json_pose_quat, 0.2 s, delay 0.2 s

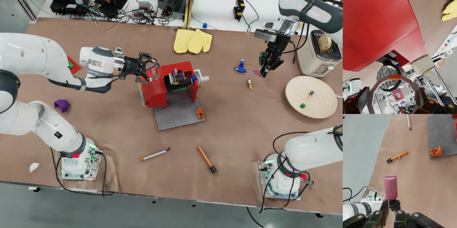R 325 -341 360, -60 19 -78, 79 33 -52, 12. L 359 145 280, 19 -88 -44, 90 -2 43, 78. Camera -283 28 1110, 44 3 -90, 9 -100 1
{"right": {"position": [0.325, -0.341, 0.360], "rotation": [0.315, -0.568, -0.753, 0.108], "gripper": 0.012}, "left": {"position": [0.359, 0.145, 0.280], "rotation": [0.482, 0.680, 0.508, -0.219], "gripper": 0.078}}

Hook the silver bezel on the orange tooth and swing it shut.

{"right": {"position": [0.327, -0.330, 0.368], "rotation": [0.337, -0.557, -0.752, 0.101], "gripper": 0.000}, "left": {"position": [0.338, 0.129, 0.268], "rotation": [0.475, 0.548, 0.624, -0.291], "gripper": 0.038}}
